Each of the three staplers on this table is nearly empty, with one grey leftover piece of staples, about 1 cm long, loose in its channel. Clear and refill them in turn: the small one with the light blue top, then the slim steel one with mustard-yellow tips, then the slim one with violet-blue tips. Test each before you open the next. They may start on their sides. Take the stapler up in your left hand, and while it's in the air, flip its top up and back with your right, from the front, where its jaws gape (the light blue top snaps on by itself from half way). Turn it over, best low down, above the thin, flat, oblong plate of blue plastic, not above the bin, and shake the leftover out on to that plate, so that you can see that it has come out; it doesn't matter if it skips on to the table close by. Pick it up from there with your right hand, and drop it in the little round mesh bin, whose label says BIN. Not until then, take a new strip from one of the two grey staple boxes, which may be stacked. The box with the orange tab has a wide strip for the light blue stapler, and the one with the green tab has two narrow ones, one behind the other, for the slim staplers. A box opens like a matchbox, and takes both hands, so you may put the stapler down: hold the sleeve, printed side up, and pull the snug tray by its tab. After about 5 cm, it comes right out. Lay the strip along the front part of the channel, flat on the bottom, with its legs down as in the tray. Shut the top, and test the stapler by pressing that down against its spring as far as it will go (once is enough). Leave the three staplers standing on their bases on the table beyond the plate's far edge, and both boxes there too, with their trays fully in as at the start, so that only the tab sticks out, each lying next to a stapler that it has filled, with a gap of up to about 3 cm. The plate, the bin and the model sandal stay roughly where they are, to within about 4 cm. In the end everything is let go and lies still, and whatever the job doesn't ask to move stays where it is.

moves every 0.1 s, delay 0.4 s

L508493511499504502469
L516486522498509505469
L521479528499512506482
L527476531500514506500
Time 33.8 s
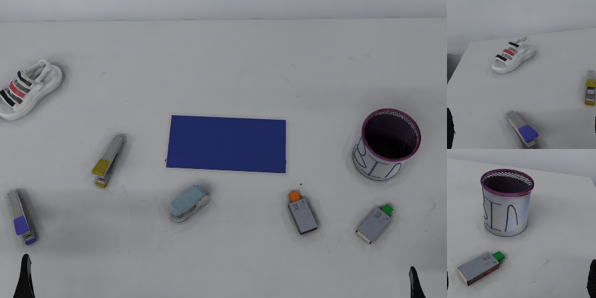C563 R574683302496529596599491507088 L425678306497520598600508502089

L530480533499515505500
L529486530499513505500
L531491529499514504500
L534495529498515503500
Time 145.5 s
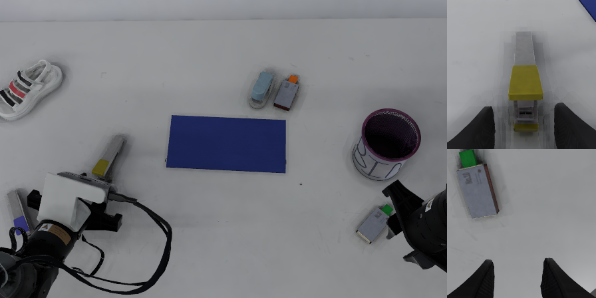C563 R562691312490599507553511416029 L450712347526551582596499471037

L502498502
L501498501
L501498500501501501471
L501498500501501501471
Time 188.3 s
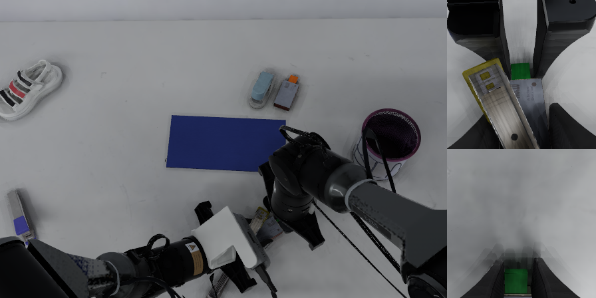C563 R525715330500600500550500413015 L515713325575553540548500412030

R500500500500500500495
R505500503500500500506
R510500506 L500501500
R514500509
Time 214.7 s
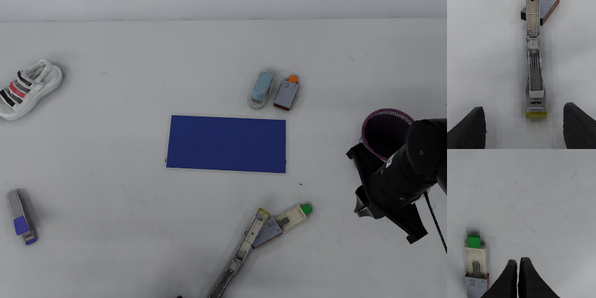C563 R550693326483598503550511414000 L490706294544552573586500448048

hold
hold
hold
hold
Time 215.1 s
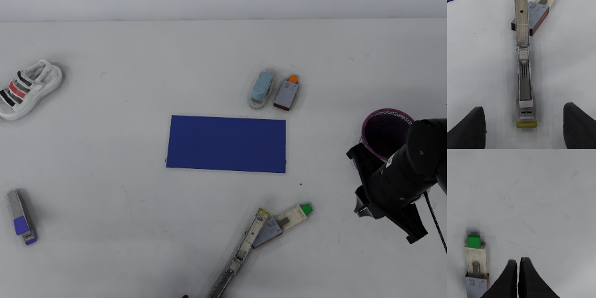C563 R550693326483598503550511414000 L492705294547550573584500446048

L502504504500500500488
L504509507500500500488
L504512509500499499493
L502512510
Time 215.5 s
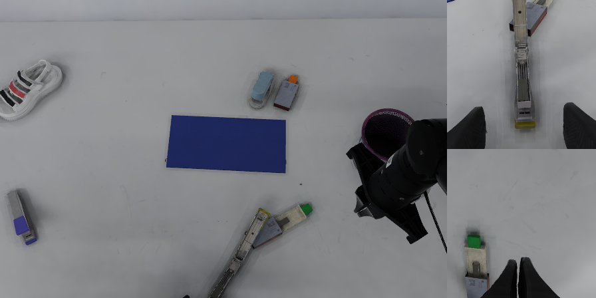C563 R550693326483598503550511414000 L492705294547549573584501445048

L502512511
L502511512
L502511511
L502510510500498499500
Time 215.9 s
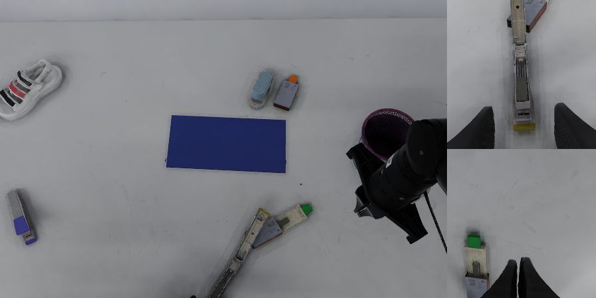C563 R550693326483598503550511414000 L493708295547550573583502445037

L503505507
L503501504
L502498503
L501498502500498498500
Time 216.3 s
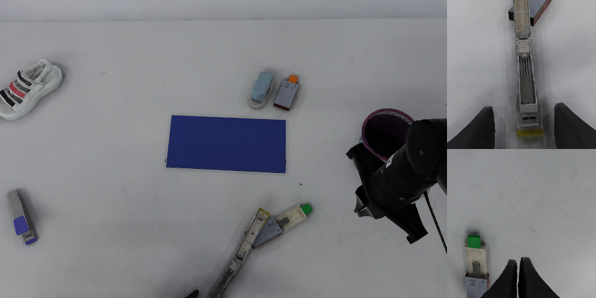C563 R550693326483598503550511414000 L494713298547550573583502444037

L499498502499498498471
L498498502499498498471
L498498502499498498484
L498498502499498499491
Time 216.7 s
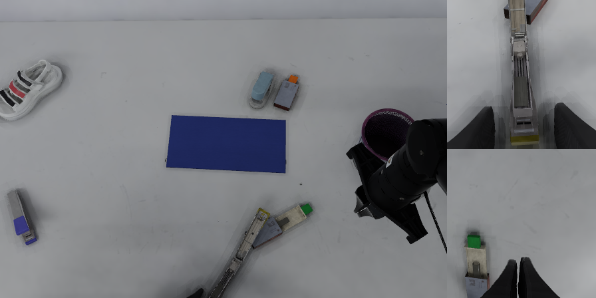C563 R550693326483598503550511414000 L496714299547550573583502444037

L498498502500498499491
L498499502500499499491
L505489501500504499490
L512480501500508499490
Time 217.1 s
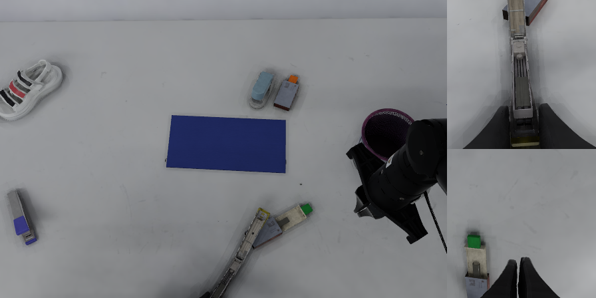C563 R550693326483598503550511414000 L496714299548549573583501445018

L519482502501515500490
L523489502502521501490
L527495502502524500490
L527497501502524500490
L520498499502518500490
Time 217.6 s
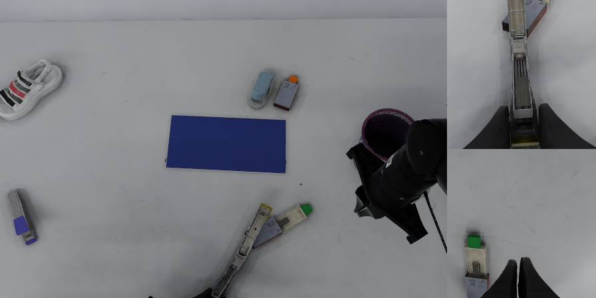C563 R550693326483598503550511414000 L498711300551549571582498443018

L517500498501516500490
L516502500501514499490
L516502501501512499490
L513502499501509499490
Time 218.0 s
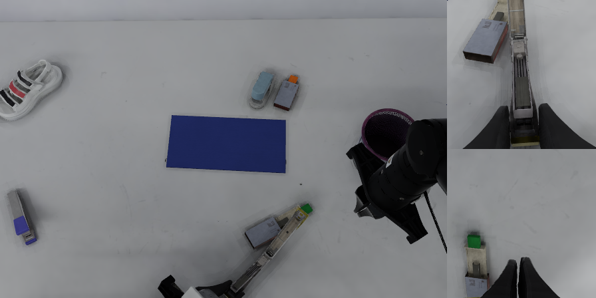C563 R550693326483598503550511414000 L504709302565549558567500426018

L510501499502505498490
L507502500501503498490
L507502501502502497490
L506501501501502497490
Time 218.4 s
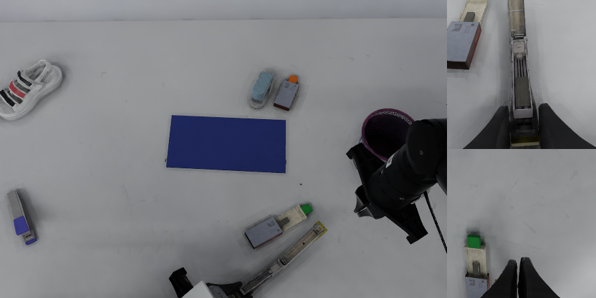C563 R550693326483598503550511414000 L507712301571551548556500417018

L505500500
L504499500
L504499500
L504499500
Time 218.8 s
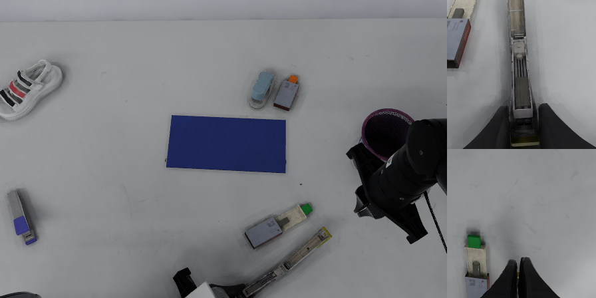C563 R550693326483598503550511414000 L508714301573550546553500415018

L504499500
L504499500
L503499500
L502499499
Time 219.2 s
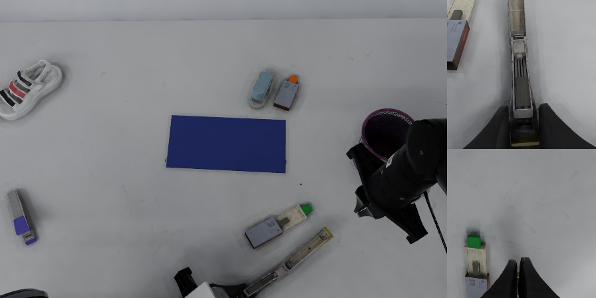C563 R550693326483598503550511414000 L509714301574550546553500415018

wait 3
R496509499496498499500
R491518497492496498500
R489524496490495498500
R489524495491495498500
R492523497494496499500
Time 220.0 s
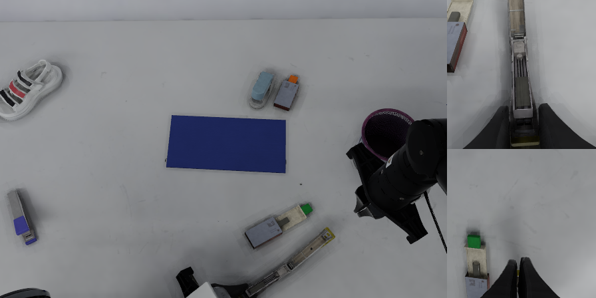C563 R550694326483598502550511414000 L509714301574549545552499415018

R494522499497497500500
R497518499
R498516497
R493505491
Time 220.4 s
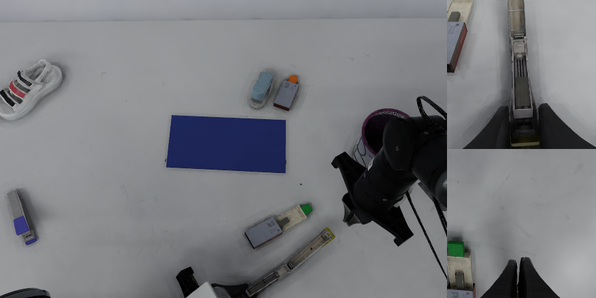C563 R547702325485599492554501416000 L509714301574549545552499415018

R486496486
R482485484
R482477484
R482474482
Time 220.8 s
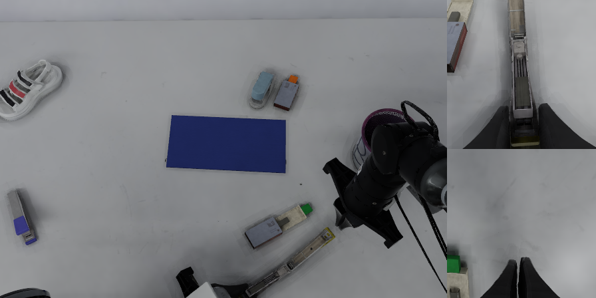C563 R546708326485598491555501416000 L509714301574549545552499415018

R480474481
R479477479
R478480479
R477484479
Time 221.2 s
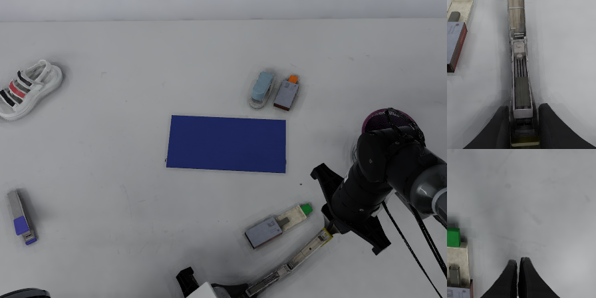C563 R540705322485598491555501417000 L509714301574549545552499415018

R476487479
R476492479
R476495479
R476501480
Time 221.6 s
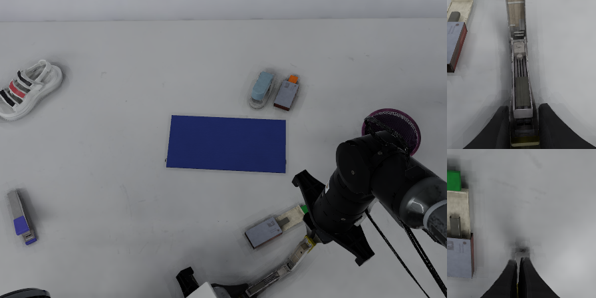C563 R532699317485598490555500417000 L509714301574549545552499415018

R476505482
R478512483
R482517484
R489515489
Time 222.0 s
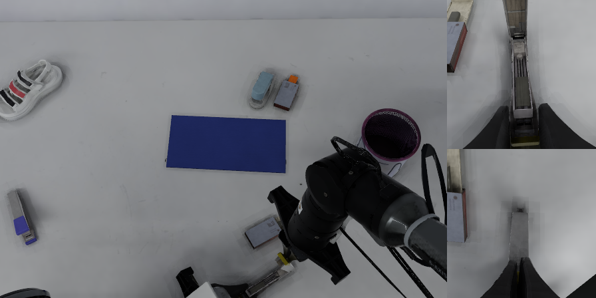C563 R524698310485598489556499417000 L509714301574549545552499415018

R492514491
R494514493
R495514493
R496513493
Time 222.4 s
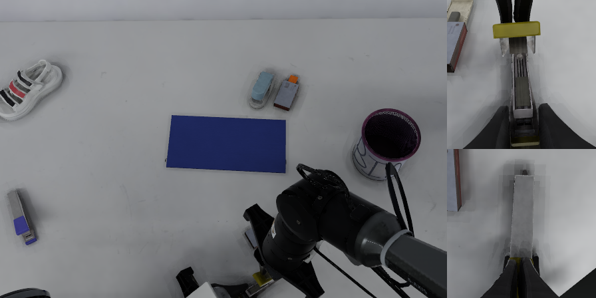C563 R516701305485598491556501417000 L509714301574549545552499415018

R498508495
R500504496 L500500501500500500514
R501501497 L500500500500500500509
R502501497 L500500500500500500505
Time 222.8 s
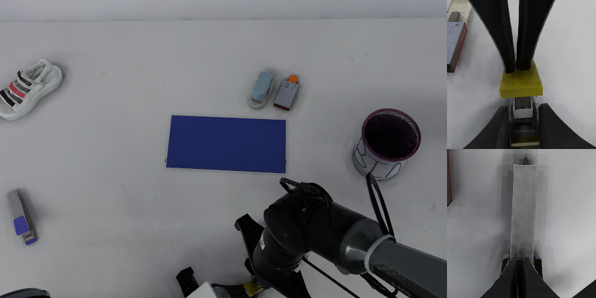C563 R513706304485599491556501417000 L509714301574549545552499415018

R502501497
R502501497
R502500498
hold
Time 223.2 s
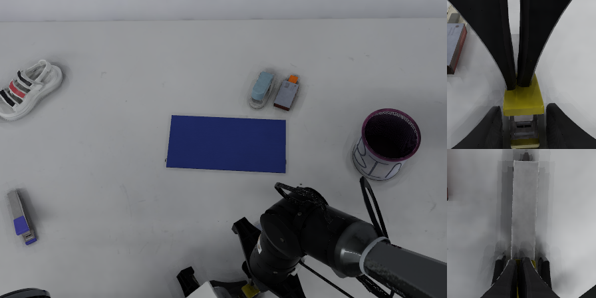C563 R512707303485599491556501417000 L510714301574549545552499415027

hold
R500502499
R499504499
R499506499
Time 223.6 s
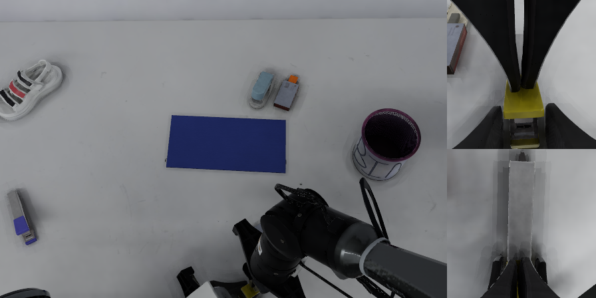C563 R513708303486599491556500417000 L510714301574549545552499415026

R498508499
R498509499
R498509500499500501500
R499507500
R500507499
R501507499
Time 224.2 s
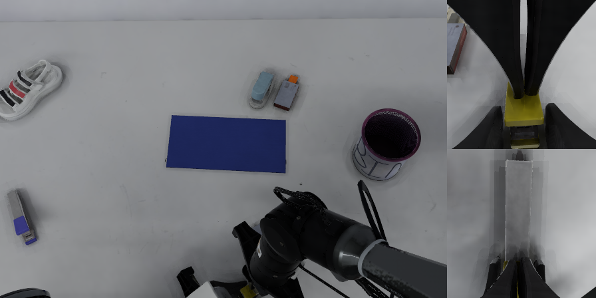C563 R513709302486599491556501417000 L510714301574549545552499415026

R501507499
R501507499
R501507499
R502506499
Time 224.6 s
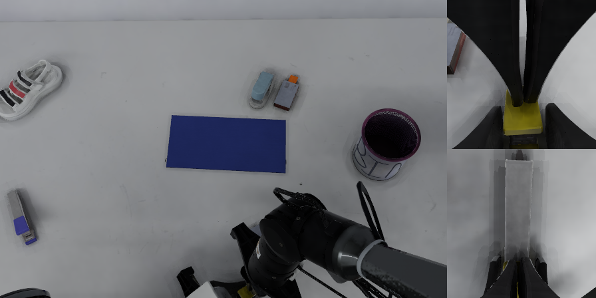C563 R512709302484598491556501417000 L510714301574549545552499415026

R502506499
R502506499
R502506499
R502506499
R501506499
R501506499
R502506499
R502506500
R502506499
R501506499
R503499500
R505491501
R506485502
R507479504
R506472506 L500500500500500500482
R505469508 L500500500500500500482
R504477507 L500500500500500500491
R503484507 L500500500500500500491
R502490506 L500500500500500500491
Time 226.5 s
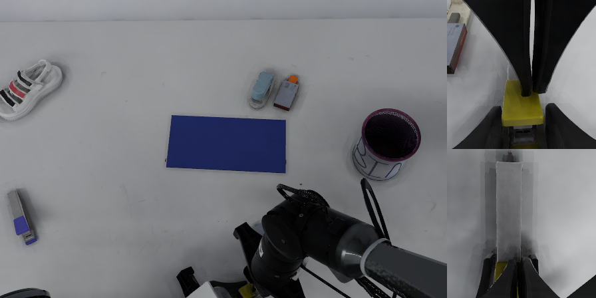C563 R513707301485598488556498417000 L510714301574549545552499415022

R502491506503499500500
R511483507504499501530 L499487504
R521476507505500502530 L499473508500499500490
R525476505505500502520 L495469519501497500490
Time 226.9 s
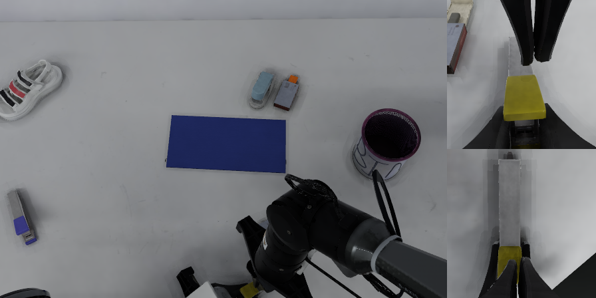C563 R514702302485598487556498417000 L510714301574549545552499415018

R525481502504500501500 L493471530502496500490
R523485501503500501500 L493474537502496499490
R518489501 L496479529502497499490
R511494501 L495479529502497499490
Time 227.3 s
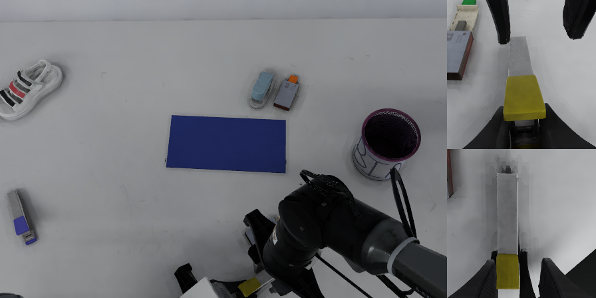C563 R517698303483598491555502417027 L508710303574550546553499416018

R506498501 L493478533502496498490
R503499501 L491475539502495498490
R503500501 L494478531502496498490
R503500501 L495479533502495498490
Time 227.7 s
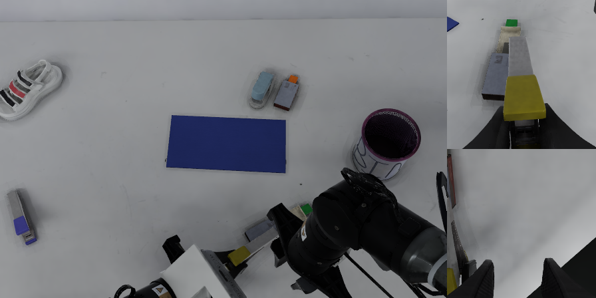C563 R523693303481598494554505416029 L505704312571550550558500418018

R503499501 L494480537502494498490
R502499501 L493478544502493498490
L496482534501495498490
L498486535501494498490
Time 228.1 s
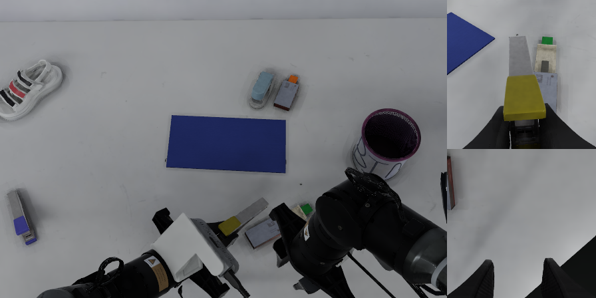C563 R523693303481598494554505416029 L502699322569549554562500421018

L498490539501493498490
L497490547502491498490
L497490549502491498490
L498489550502491499490
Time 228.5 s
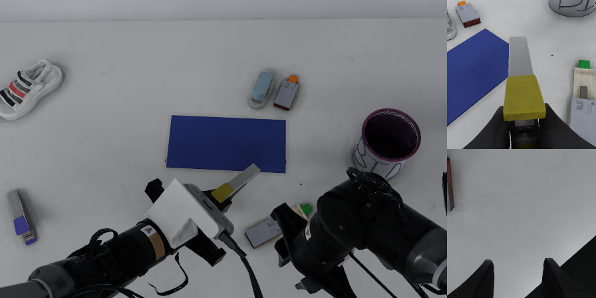C563 R524692303482598494555505417029 L500694333566548558566500425018

L497489550501490499490
L497487550501490498490
L496486550502489498490
L496484550502489497490
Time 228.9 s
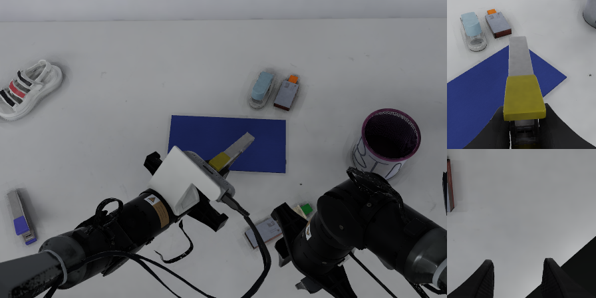C563 R524692303482598494555505417029 L499694346561548564572500431018

L497484550502489497490
L499484550503490498490
L499483549503490498490
L506490545504491498490
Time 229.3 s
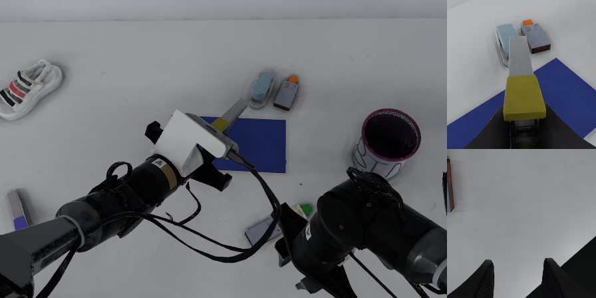C563 R524692303482598494555505417029 L498694360554548569579500438018

L512497541504491497490
L515498533505493497490
L517504526504494498490
L520503520504496498490
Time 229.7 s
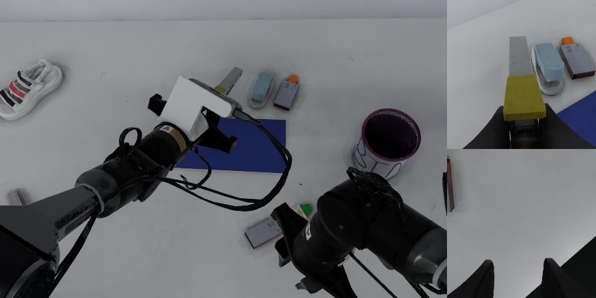C563 R524692303482598494555505417029 L498696375546549574585500447018

L519498517505497497490
L514494513505498497490
L510489510506499497490
L508482509506499497490
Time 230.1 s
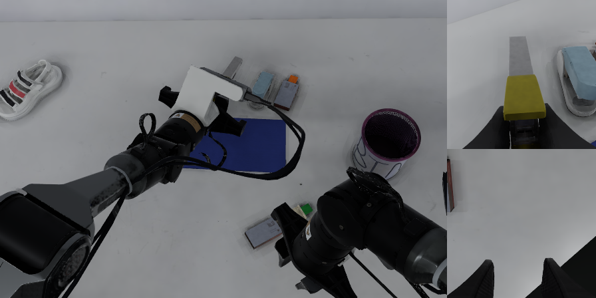C563 R524692303482598494555505417029 L501705385539550577589500455018

L507481507506500497490
L506484505505500497490
L506487504504500497490
L505489504503501498490
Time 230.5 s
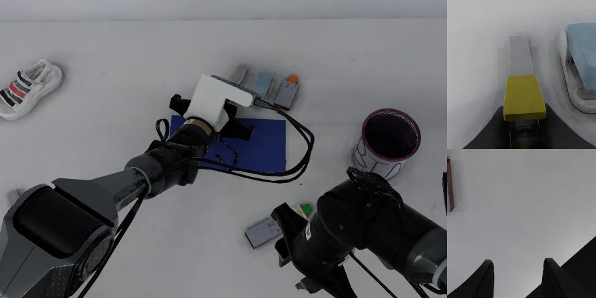C563 R524692303482598494555505417029 L503713387537551578590501457018

L505490503
L505491501
L504493500500501499490
L503494500
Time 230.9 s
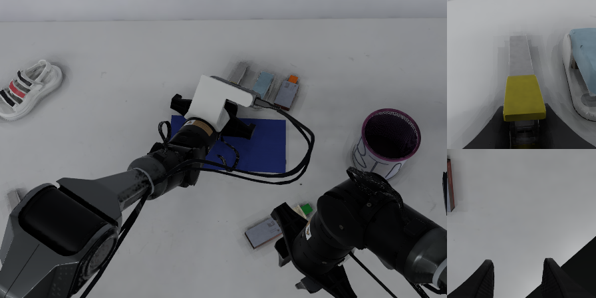C563 R524692303482598494555505417029 L504714388536549579591500458018

L503495500
L503496499
L503497499499501501490
L503497499
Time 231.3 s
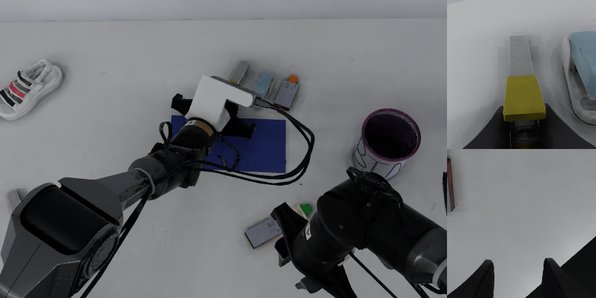C563 R524692304482598494555505417029 L504714388537548580591500458018

L503497499
L503497499
L502497498
L502497498
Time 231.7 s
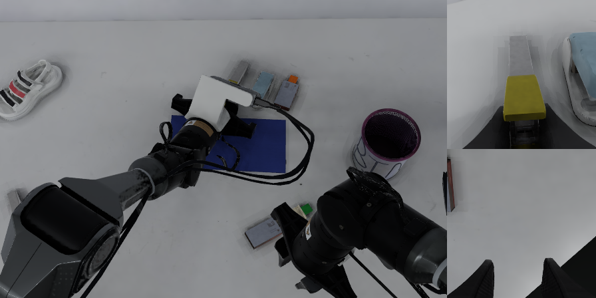C563 R524692304482598494555505417029 L504714388537547580591499458018

L502498498
L502498498
L501498499
L501498499
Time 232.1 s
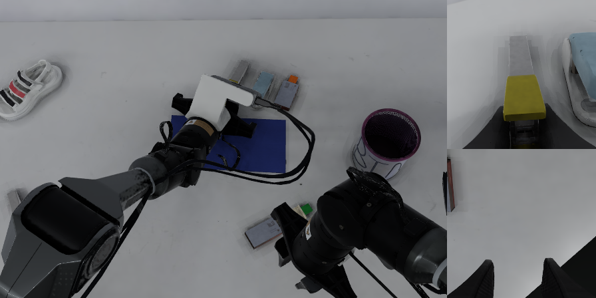C563 R524692304482598494555505417029 L504714388537548580591500458018

L501498499
L501498500
L501498500
hold
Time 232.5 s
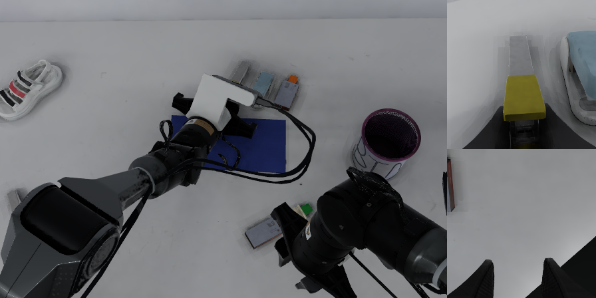C563 R524692304482598494555505417029 L504714388537549579591500458018

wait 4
L500499500501500499514
L500499500501500499510
L500498500501500499506
L499498502
L499498502
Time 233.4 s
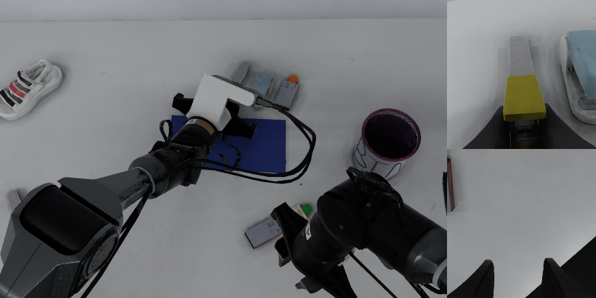C563 R524692304482598494555505417029 L505714388537549579590500457019

L499498502
L499498502
L499498502
L495489494
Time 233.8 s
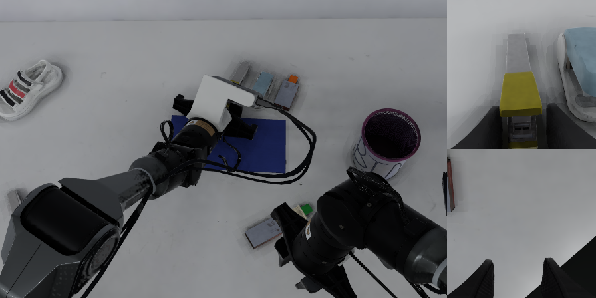C563 R524692304482598494555505417029 L505714387537549578590499457027

L491481486
L482482477500497500521
L476483474501494500521
L477487476501493500512
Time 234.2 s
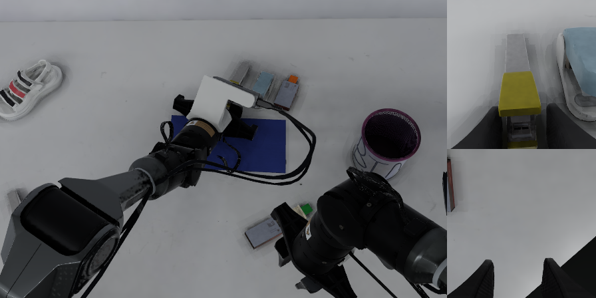C563 R524692304482598494555505417029 L505714387537549579590500457027

L473494476501492500500
L471497475500491500500
L468500473500490500500
L477500481500492500500
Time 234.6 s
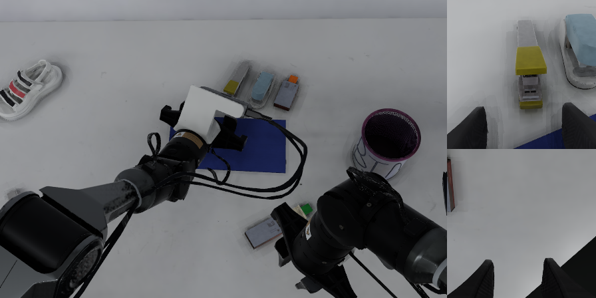C563 R524692304482598494555505417029 L499710379535551579592500460047

L476500481500492500500
L473501478499492501500
L468503473499491501500
L476504480499493501500
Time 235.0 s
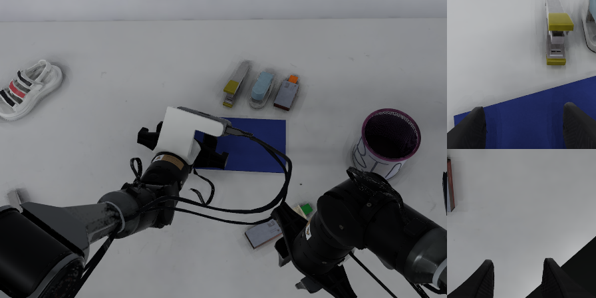C563 R524692304482598494555505417029 L489709371527551582595500469048

L476503480499492501500
L473503477499492501500
L468504472498490501500
L476505480498493501500
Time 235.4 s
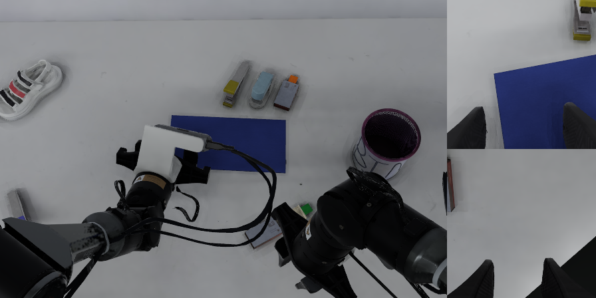C563 R524692304482598494555505417029 L480709363520551583597500477048

L476505480498492501500
L473505477498492502500
L467505471498490502500
L464505469498489502500
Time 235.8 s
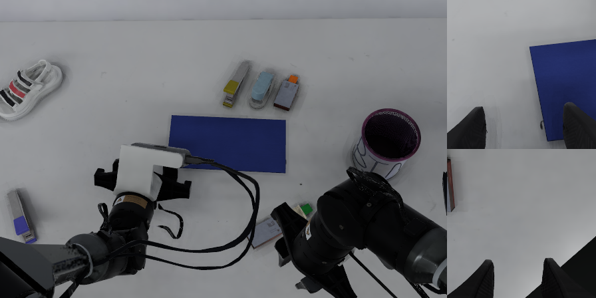C563 R524692304482598494555505417029 L472707356512552585599500486048

L463505469498489502500
L464505470497489502500
L464505470497489502500
L464505470497489503500
